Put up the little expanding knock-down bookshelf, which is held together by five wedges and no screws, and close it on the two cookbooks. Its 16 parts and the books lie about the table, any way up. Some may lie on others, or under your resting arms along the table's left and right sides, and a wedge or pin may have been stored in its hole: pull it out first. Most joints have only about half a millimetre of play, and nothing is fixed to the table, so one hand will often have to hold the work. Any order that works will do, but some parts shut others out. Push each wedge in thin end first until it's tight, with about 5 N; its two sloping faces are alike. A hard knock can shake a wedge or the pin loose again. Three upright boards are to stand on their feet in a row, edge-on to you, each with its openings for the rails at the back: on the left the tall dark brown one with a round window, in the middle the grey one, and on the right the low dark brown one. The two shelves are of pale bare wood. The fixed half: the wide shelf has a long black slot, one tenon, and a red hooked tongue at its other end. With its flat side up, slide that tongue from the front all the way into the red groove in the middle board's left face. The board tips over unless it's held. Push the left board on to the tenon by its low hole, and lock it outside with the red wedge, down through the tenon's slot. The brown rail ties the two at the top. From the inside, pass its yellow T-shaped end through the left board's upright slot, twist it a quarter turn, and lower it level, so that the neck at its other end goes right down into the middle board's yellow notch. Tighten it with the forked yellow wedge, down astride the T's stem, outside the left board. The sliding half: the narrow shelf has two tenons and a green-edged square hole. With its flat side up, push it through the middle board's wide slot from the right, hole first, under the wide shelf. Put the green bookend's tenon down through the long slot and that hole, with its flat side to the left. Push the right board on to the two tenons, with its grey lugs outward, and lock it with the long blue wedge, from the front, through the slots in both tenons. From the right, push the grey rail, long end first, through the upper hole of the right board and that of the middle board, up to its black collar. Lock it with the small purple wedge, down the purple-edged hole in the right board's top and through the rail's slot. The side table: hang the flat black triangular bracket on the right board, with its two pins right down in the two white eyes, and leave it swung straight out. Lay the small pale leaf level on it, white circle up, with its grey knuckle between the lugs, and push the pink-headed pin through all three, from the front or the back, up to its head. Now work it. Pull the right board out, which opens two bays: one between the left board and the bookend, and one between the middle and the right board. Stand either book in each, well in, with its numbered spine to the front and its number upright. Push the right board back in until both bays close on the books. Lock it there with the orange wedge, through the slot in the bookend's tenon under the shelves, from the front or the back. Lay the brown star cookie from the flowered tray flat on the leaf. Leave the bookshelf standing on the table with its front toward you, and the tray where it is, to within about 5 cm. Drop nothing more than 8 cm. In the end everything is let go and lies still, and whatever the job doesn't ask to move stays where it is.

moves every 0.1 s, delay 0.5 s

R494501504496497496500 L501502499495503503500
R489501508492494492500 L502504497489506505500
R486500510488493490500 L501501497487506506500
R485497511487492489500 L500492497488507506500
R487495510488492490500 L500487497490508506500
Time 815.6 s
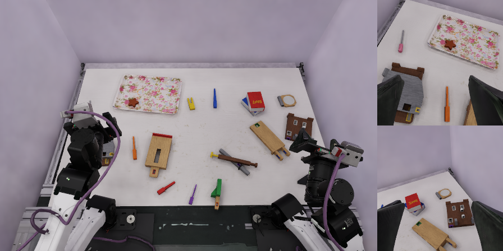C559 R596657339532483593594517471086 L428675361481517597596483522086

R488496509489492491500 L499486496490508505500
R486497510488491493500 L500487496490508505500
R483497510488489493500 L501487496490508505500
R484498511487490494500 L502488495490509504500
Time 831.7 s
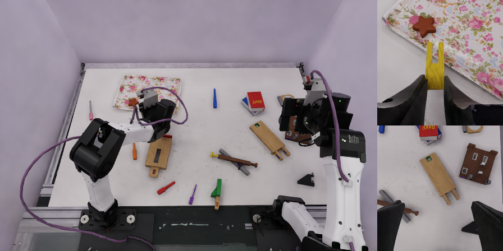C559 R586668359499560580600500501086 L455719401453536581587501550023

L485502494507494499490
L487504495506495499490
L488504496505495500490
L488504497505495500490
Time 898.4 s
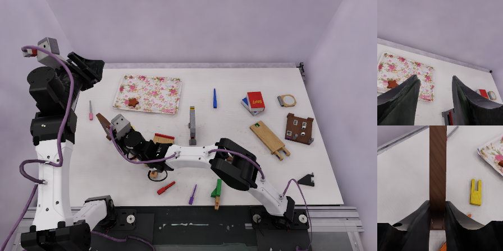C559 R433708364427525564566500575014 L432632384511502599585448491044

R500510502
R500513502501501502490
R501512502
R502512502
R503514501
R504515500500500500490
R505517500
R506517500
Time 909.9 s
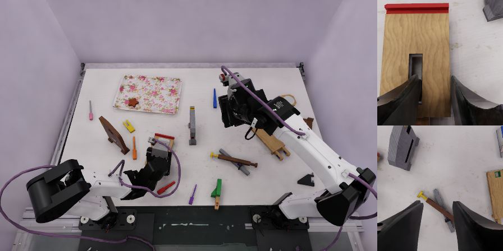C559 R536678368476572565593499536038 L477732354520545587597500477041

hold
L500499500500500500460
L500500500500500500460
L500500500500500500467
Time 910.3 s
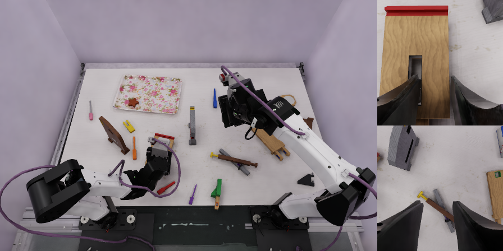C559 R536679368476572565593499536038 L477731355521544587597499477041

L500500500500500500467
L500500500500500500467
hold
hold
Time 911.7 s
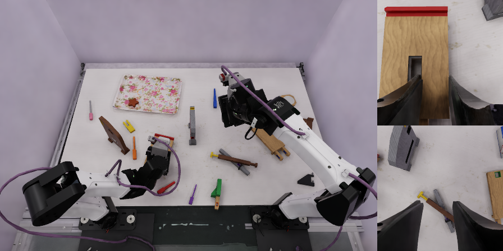C559 R536678368476572565593499536038 L476730354522549584596502473034

L511488497495519504490
L513486498496520503490
L513486497496520502490
L513486497497520501490
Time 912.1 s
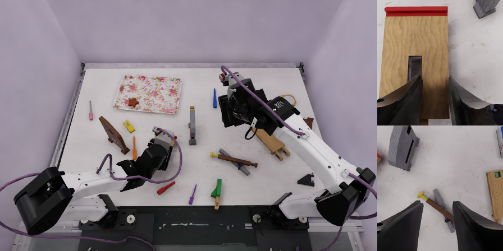C559 R536678368476572565593499536038 L478727355529558576591506460034

L514486497497521500490
L514486496498522500490
L514486496498522499490
L515486496498522498490
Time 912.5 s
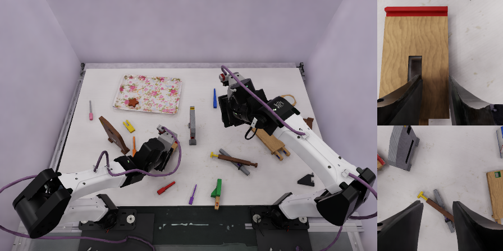C559 R536678368476572565593499536038 L478728354536565567585508447034

L515487495498522497490
L515487495498523497490
L515487495499523496490
L515487495499523496490
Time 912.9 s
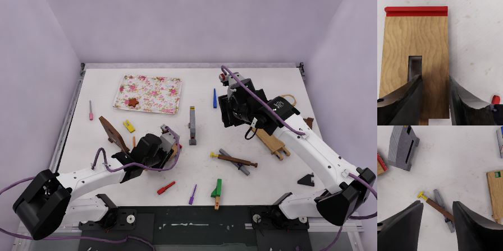C559 R536678368476572565593499536038 L478728352544570557575507434034

L515486495499523494490
L516486495499523493490
L516485496500523492490
L517484496501523491490
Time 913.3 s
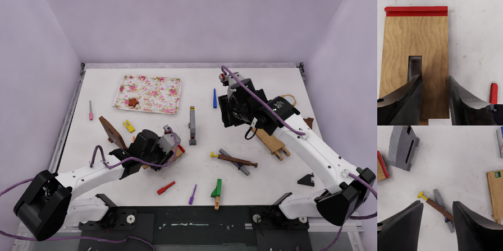C559 R536678368476572565593499536038 L479728350554572544560504420034

R491495511504504500500 L516483497501521490490
R482490522508507501500 L515483498502519490490
R475486532512510501500 L514483498502516490490
R470495526514513502500 L514483499502515490490
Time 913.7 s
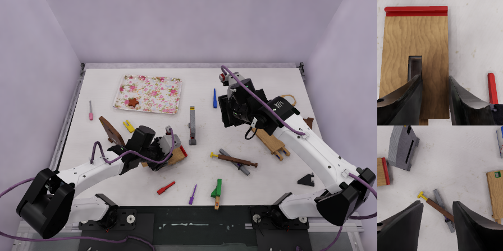C559 R536678368476572565593499536038 L480728349561572534548501412034

R468503517515515502500 L514483499502515490490
R477505509513514502500 L513483500501512491490
R479514502513514501500 L513483500501512491490
R482524499513515500500 L513483500502513490490
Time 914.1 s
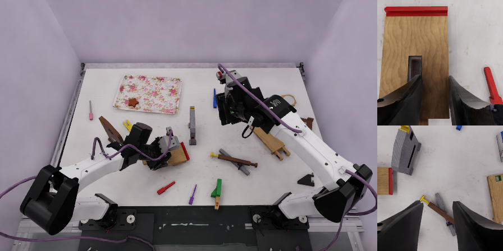C559 R532677371476570567594499535038 L481727348568569524534499406034

R490523499510514499500 L512484500501511491490
R487524494512513500500 L512484500502512490490
R489522492514514502500 L513482500502513489490
R491526487517515503500 L512483502502513487490
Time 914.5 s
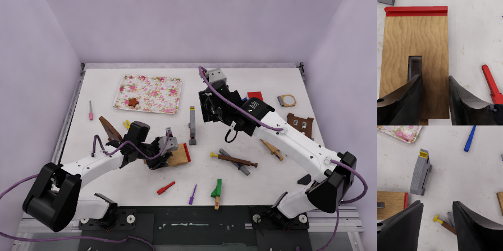C559 R519676374478561576595497530038 L482727348573566518526498403034

R489528483518514504500 L511484503502513487490
R492527484519514506500 L510485505502512487490
R496524487520514508500 L511484509503512487490
R502527492517513507500 L512483508504510488490
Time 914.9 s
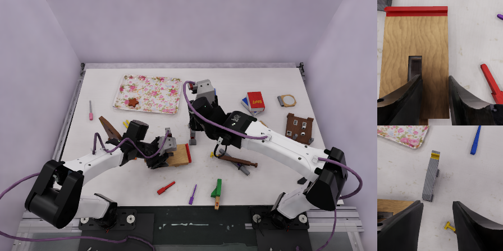C559 R512682371483553583597495524038 L483727348577563513519498402034

R506528496514511506500 L512482506503508490490
R509528499511510504500 L512482502503507491490
R510520501508509503500 L511482502502506492490
R511516505506508502500 L511483502502505492490
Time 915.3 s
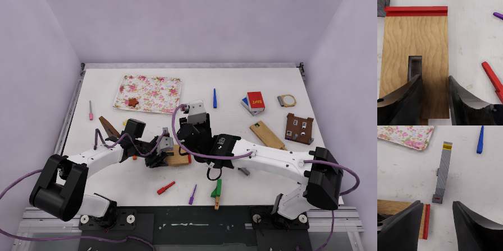C559 R505691364486541590598495518038 L482727349581558508512497401034

R511514508504508501500 L510483502502504493490
R513517509503507500500 L509485502501504494490
R514520508502506498500 L506489500500503495490
R517519508501506498500 L504494499500502497490
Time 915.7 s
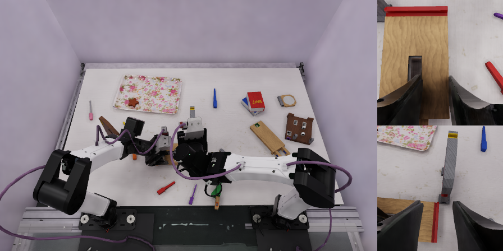C559 R503700361488530595599498513038 L483727350583555506508498400034

R518517509501507497500 L501499497
R517517509501506497500 L499502497
R517519508500506496500 L499503498
R517518506500505496500 L499503498
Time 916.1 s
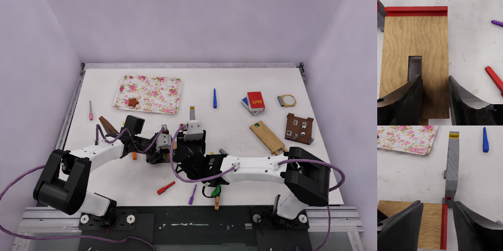C559 R502702362489527596599502511038 L485724351586551505505500400034

R517515505500505496500 L499503498
R516513503500504496500 L499503498
R516512502500504495500 L499503498
R517513501500504495500 L499503498
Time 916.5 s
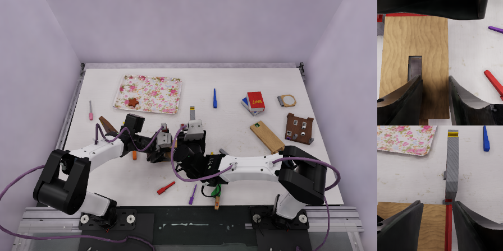C559 R502704364490526596600504509038 L486722351587549503504500400034

R517514501499504494500 L499503498
R515512501499504495500 L499503498
R511506501500503496500 L499503498
R507503500500502497500 L499503498
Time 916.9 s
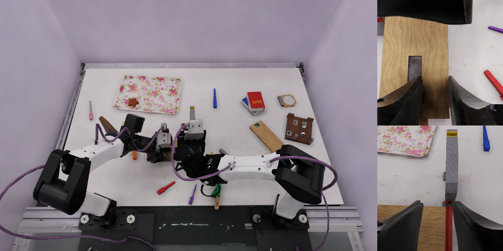C559 R502705365491525596600506508038 L486722351587549503504500400034

R505502499 L499503499
R503501500 L499502499
hold
hold
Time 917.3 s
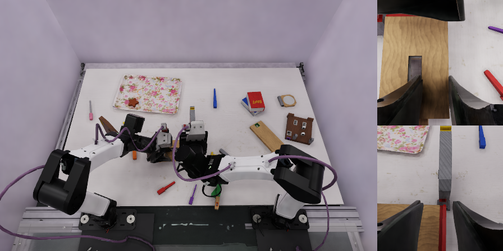C559 R505708366494526596600502506038 L486722351587549503504500400034

hold
hold
R497502508501499502500 L498500504
R494504516501498503500 L498499507
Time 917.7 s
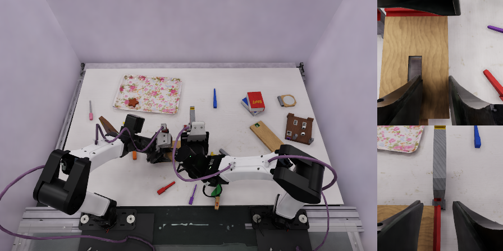C559 R506708366496526596600500505038 L485723351587549503504499400034

R493504516501498503500 L498499507
R491507516500497502500 L498498507
R489507512500496502500 L499496508
R488506512500496503500 L499494509
R490506511500496502500 L500494509503500500490
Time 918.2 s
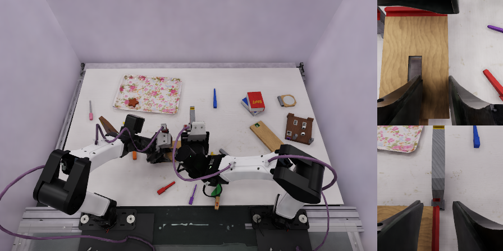C559 R507709367497526597600500504038 L485723351587549503504499400034

R490504509500496502500 L500494510503500500490
R489502507500496503500 L500494509
R489502507500496503500 L500496507
R489503508500496503500 L500498503
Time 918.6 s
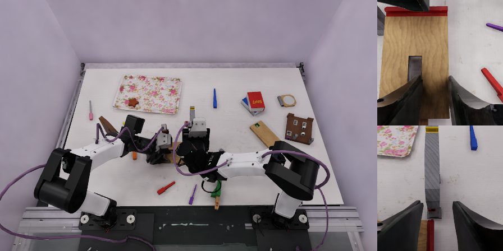C559 R508711371499526597600500501038 L485724350587550502504497400034

R489503508500496502500
R489500506500496503500
R489498504500495503500
R488496502500495503500
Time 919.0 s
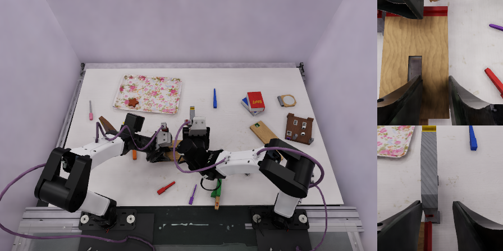C559 R508714374500526597600499500038 L485722352587550503504499400034

R489496502501496503500
R489496501501496503500
R489496501501496503500
R490497501500496502500
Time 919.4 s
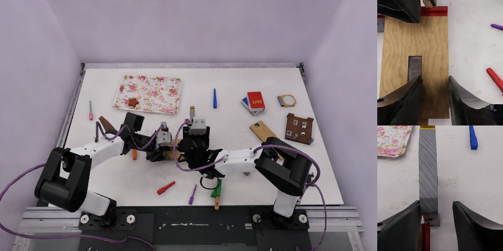C559 R509716376500527596600498500038 L485723352587550503504499400034

R492498500500497502500
R494499500
R496498500
R497498500
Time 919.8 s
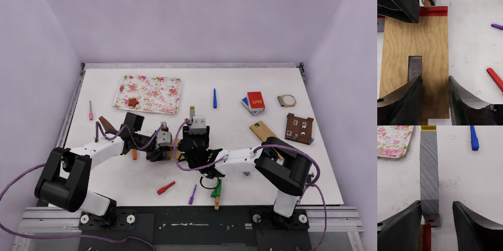C559 R508715376499526597600499501038 L485723352586550503504499400034

R498498500
R498498500
R499498500
R499498501
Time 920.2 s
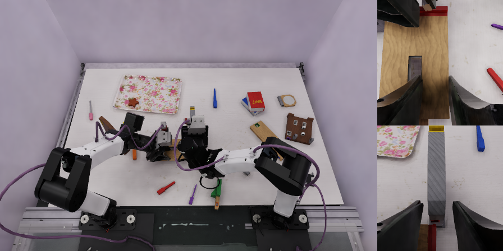C559 R506715376496526596600501504038 L485723352586550503504499400034

R499498500
R499498500
R499498500
hold
R500499500500500500495
R500500500500500500495
R501500500500500500494
R501500500500500500494
R501500500500500500495
R500500500500500500494
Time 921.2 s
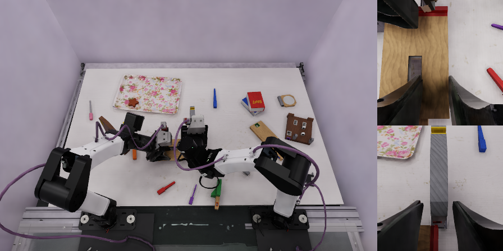C559 R506715376496526596600501504037 L485723352586550503504499400034

R500500500500500500494
R500500500500500500494
R500500500500500500494
R500500500500500500494
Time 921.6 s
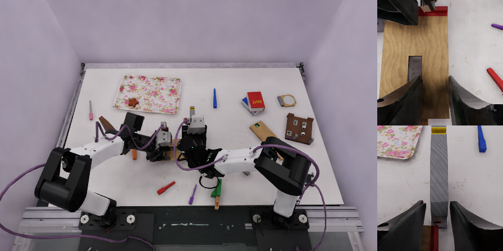C559 R506715376496526596600501504028 L485723352586550503504499400034

R500500500500500500494
R500500500500500500494
R500500500500500500495
R500500499500500500495
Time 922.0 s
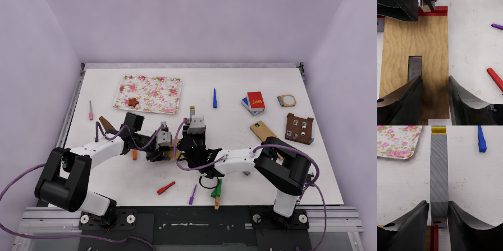C559 R506715376496526596600501504022 L485723352586550503504499400034

R500500500500500500507
hold
hold
hold
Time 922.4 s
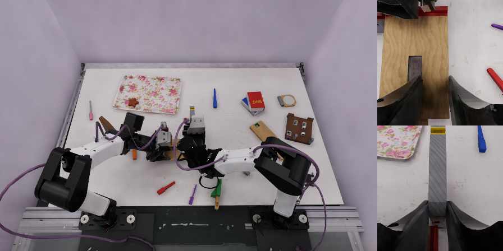C559 R506715376496526596600501504018 L485723352586550503504500400034

hold
L499500500
L499500501
L500499502
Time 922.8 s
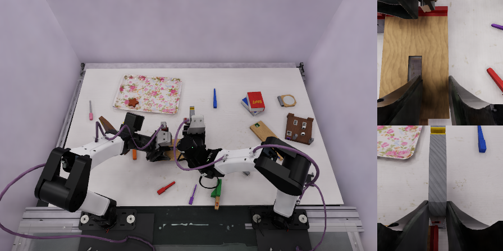C559 R506715376496526596600501504018 L485722353586550503504500400034

L500499503
L500500504
L499501505
L499501507
L499500507
L498500507
L498500506
L497500505
L497500505
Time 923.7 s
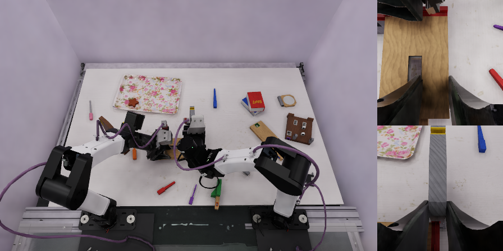C559 R506715376496526596600501504018 L485723354586550503504499400034

L497500505
L497500505
L498499505
L498499504
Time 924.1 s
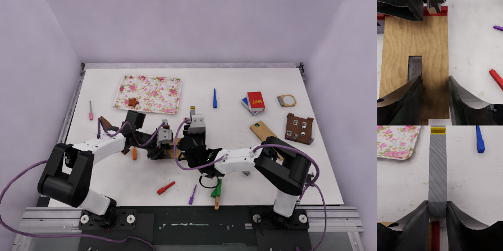C559 R506715377497526597600501503018 L485722354586550502503498400034

L498499504
L498499504
L498499504
hold
R502501500 L501501498
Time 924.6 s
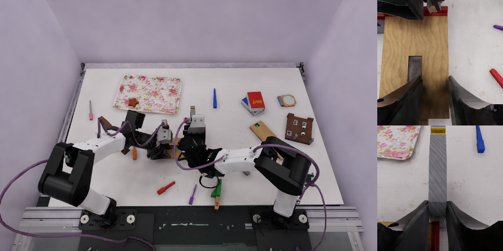C559 R506715377497526597600501503018 L485723354587550501503498400034

R502501500 L501501497
R502500500 L501501497
R502501500 L501501497
R502500500 L501501497
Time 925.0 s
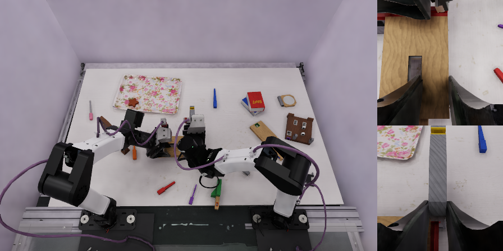C559 R506715377496526596600502504018 L485722356587550503504500400034

R502500500 L501501497
R502501499 L501501497
R502501500 L501501497
R502501500 L500501503
R502501500 L500501509
L499501516
L499500521
L498500523
L498500520
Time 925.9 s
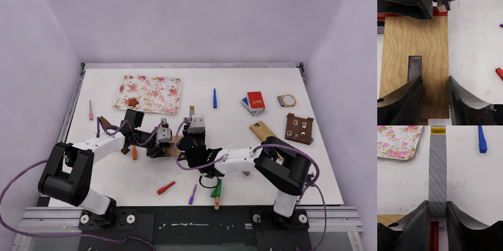C559 R506715377495526596600502504018 L485722356586550504504500400034

L498500519
L497500518
L497500519498501500490
L497500518
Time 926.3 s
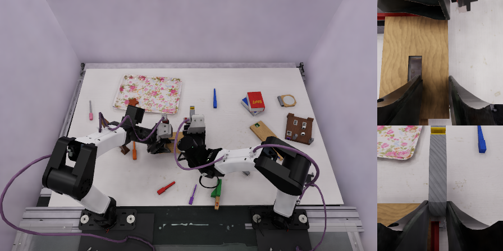C559 R506715377496526596600501504018 L485722362586551505505501400034

L497500514
L496500512
L496500511
L496500511
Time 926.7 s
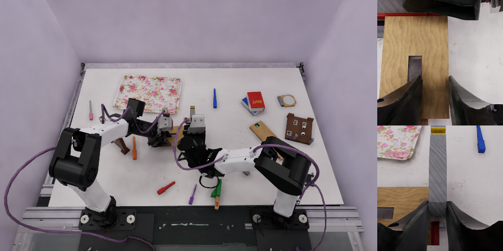C559 R506715377496526597600501503018 L485722368586551505505501400034

L496500511
L497500508
L497500508
L497500508
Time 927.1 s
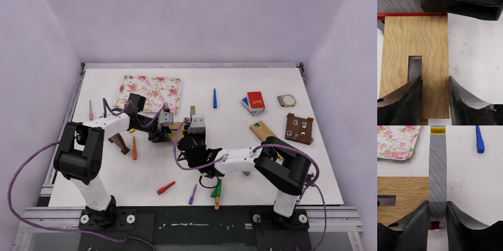C559 R506715377497526597600501503018 L485722373586551504505501400034

L497500508
L497500505
L497500503
L497501501
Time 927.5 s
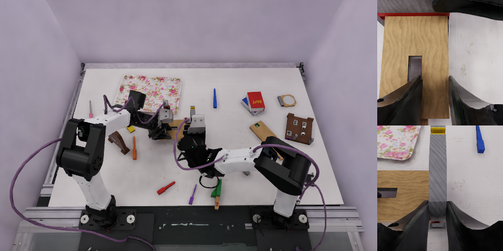C559 R506715377497526597600501503018 L484722376586551504505501400034

L497500501
L497500502
L497500501
L497500501
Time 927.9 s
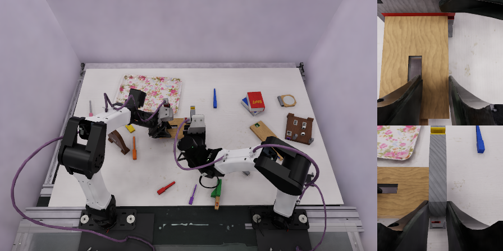C559 R506715377497526597600501503018 L484722377586552504505501400034

L498500500
hold
hold
hold
R501500500500500499490
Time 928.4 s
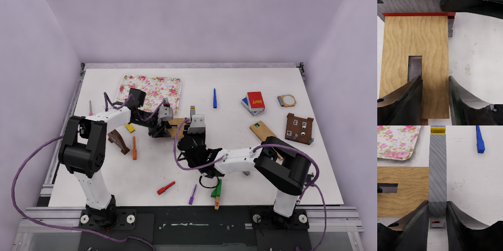C559 R506715377497526597600501503018 L484722378586551503504500400034

hold
hold
hold
hold
hold
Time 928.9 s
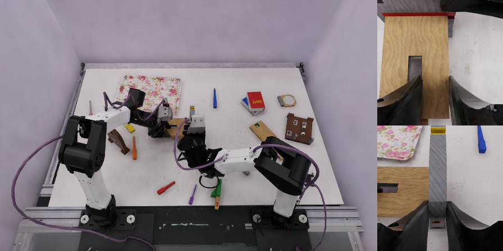C559 R506715377496526597600501504018 L484722378586551503504499400034

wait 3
L499500499500499500514
L499501498500500500507
L496498497499500500506
L495495492
L492491493
L489486494
L486477496502502500500
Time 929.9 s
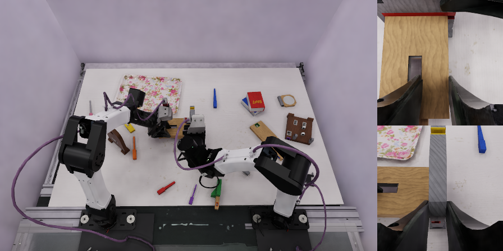C559 R506715377496526597600501504018 L483722378586551504504500400039

L482471498503502500500
L482462497498499503500
L484455495492496505500
L491453491486491507500
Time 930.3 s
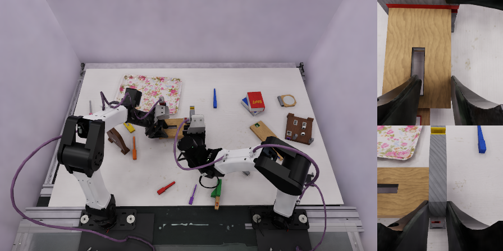C559 R506715377496526597600501504018 L480722378586551504507497400041

L492454490482487509500
L491460488480483510500
L491465488479481510500
L491472484478480509500
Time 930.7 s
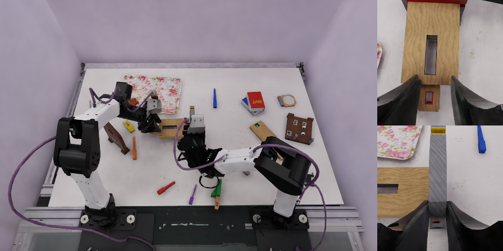C559 R506715377496526597600501504018 L474714382586551508510499401041

L491476482477480509500
L491478481478479508500
L491478480479479508500
L491480479480479507500
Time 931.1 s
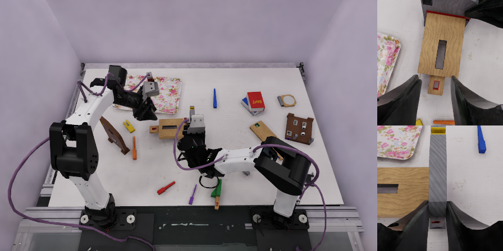C559 R506715377496526597600501504018 L471698385582556514522492403041

L491481479481479507500
L492483479483480507500
L492485479483480507500
L492486479484481506500
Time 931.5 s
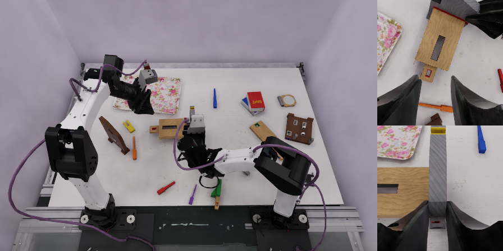C559 R506715377496526597600501504018 L468690385575563519540479411041

L493487480485481506500
L493489480486481506500
L492490480487482506500
L492490481488482506500
